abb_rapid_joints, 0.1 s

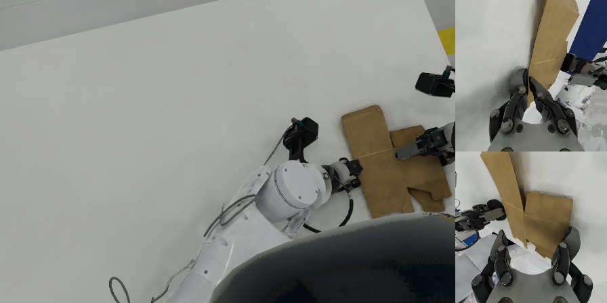R joints -67 -26 54 -75 12 -9 69, 341 -370 35, 2 55 -83, -4 -83 -56, 103. L joints 58 -105 -36 -53 9 24 -31, 346 -254 11, 15 -75 -65, 12 -64 76, 0. Camera 171 49 1025, 27 -8 -96, -27 -96 0
T_ROB_R: MoveAbsJ [-66.7,-25.6,53.9,-75.3,12.0,-9.3,68.9], vmax, fine, tool0;
T_ROB_R: g_MoveTo 102.8;
T_ROB_L: MoveAbsJ [57.9,-104.9,-35.8,-52.8,8.7,24.4,-31.1], vmax, fine, tool0;
T_ROB_L: g_MoveTo 0.0;

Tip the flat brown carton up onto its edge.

T_ROB_R: MoveAbsJ [-66.9,-24.3,54.4,-78.2,13.2,-7.7,69.0], vmax, fine, tool0;
